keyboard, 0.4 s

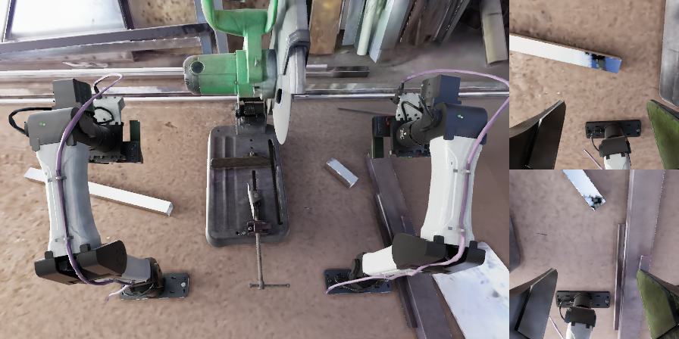R 365 606 403, -2 88 48, 100 0 4, 87. L -334 608 383, 1 88 47, 100 -2 1, 87. Camera 910, 1 86 50, 100 -1 0

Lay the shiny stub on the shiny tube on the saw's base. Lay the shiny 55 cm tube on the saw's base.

R> a3 f14 w9 k2 q2 l1 x15 L> a16 f13 w4 k2 q5 l1 x15
